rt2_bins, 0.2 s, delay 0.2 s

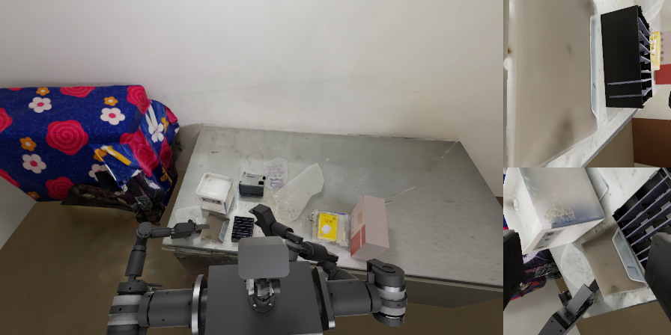R 382 -10 243, 62 43 -66, -54 -38 -75, 59. L 418 256 56, 23 -88 -42, -14 -45 88, 80. Camera -113 35 1246, 62 -4 -79, -5 -100 0

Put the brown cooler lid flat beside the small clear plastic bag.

0 128 128 128 128 128 128 81 131 134 128 128 128 128 18
